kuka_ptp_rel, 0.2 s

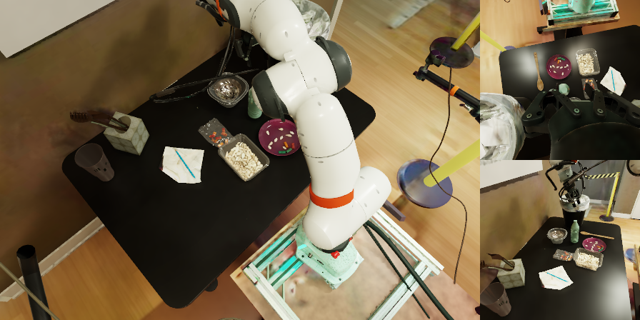R joints 0 38 -28 -68 10 77 -18, 563 -212 341, -45 8 -89, 17 99 0, 67. Camera -17 362 1152, 35 -30 -89, -64 -77 0

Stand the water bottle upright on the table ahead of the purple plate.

END
